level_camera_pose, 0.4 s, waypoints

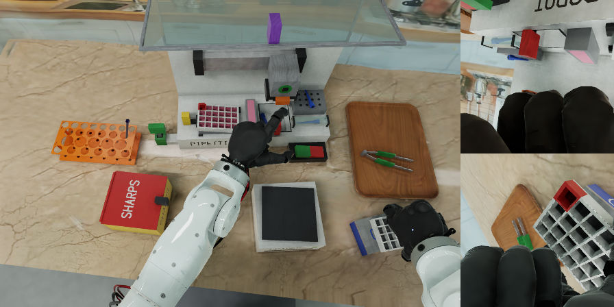R 404 676 130, 41 91 2, 4 0 -100, 59, tips -44 -88 190, -23 -176 207, -24 -119 108, -11 -113 98, 0 -120 88. L 122 644 334, 75 59 30, -10 -34 93, 75, tips -75 107 198, -62 197 196, -32 128 106, -16 126 95, -5 130 83. Camera 777, 1 91 41, 100 -1 0
R601669282541591502504500400059t500500500i500500500m500500500r500500500l500500500 L530661334575559530490466593075t500500500i500500500m500500500r500500500l500500500

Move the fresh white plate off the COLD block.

R593668287541591507518499402017 L522661333564570530503458591071t503502501i501499500
